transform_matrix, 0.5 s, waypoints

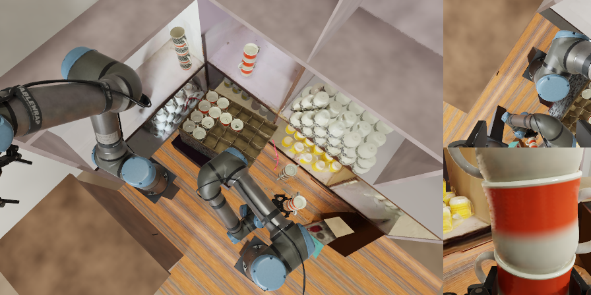R 361 -353 97, 66 -71 -24, -73 -68 0, 67. L -163 365 1017, 9 -15 -98, 86 50 0, 87. Camera 47 -66 1603, 23 17 -96, 59 -81 0
right matrix: 0.165 -0.731 0.662 0.361 -0.171 -0.683 -0.710 -0.353 0.971 0.004 -0.238 0.097; gripper: 0.067
left matrix: -0.496 0.864 0.088 -0.163 0.850 0.504 -0.152 0.365 -0.176 0.000 -0.984 1.017; gripper: 0.087

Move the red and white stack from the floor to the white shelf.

right matrix: 0.165 -0.732 0.661 0.361 -0.172 -0.681 -0.712 -0.350 0.971 0.004 -0.238 0.110; gripper: 0.027
left matrix: -0.496 0.864 0.089 -0.163 0.850 0.504 -0.152 0.365 -0.176 0.000 -0.984 1.017
